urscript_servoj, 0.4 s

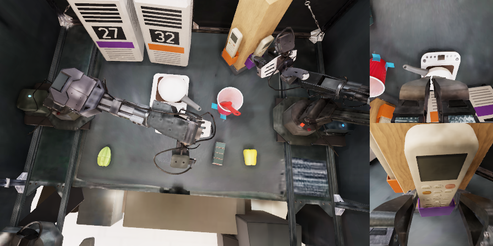R joints -37 -38 72 -105 16 117, 222 -274 152, 72 49 -49, 55 -84 -3, 45. L joints -18 36 -48 18 114 76, -86 5 216, 33 13 -93, -2 99 13, 0. Camera -266 -15 873, 26 1 -97, 7 -100 1
servoj([-0.6376, -0.6629, 1.2602, -1.8241, 0.2756, 2.0483]) # right
rq_move(87) # right
servoj([-0.3136, 0.6344, -0.8377, 0.3056, 1.9949, 1.3349]) # left
rq_move(255) # left

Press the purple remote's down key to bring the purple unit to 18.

servoj([-0.6384, -0.6596, 1.2643, -1.8453, 0.2769, 2.0692]) # right
rq_move(0) # right
rq_move(103) # left
